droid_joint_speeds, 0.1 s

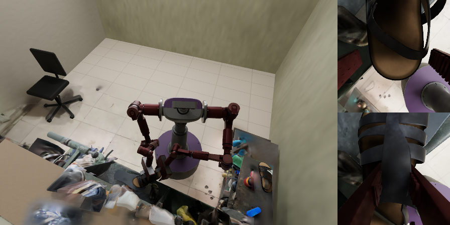R joints 148 -106 -91 -112 -32 127 46, 499 -264 96, 20 -18 -96, -88 -47 -9, 26. L joints -23 99 10 -91 -68 61 -40, 473 -170 84, 17 -39 -90, -91 -41 1, 92. Base. Camera 963 -58 1516, -62 -3 -79, -6 100 0

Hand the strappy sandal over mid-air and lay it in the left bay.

[0.00, 0.00, 0.00, 0.00, 0.00, 0.00, 0.00, 1.00, 0.06, 0.03, 0.06, 0.07, 0.04, -0.05, 0.01, 0.00, 0.000, 0.000, 0.00]
